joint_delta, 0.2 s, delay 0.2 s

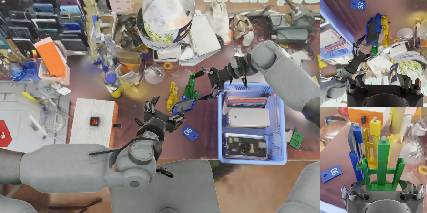R joints 1 41 -62 55 41 17 -66, 512 -192 60, -5 72 -69, 100 8 1, 88. L joints -23 -55 67 -134 65 -15 68, 408 -62 325, 61 -43 -66, 56 83 -1, 76. Camera 177 11 1228, 24 -4 -97, -18 -98 0

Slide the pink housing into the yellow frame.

R523406504597499465495490 L543721598449785508226501
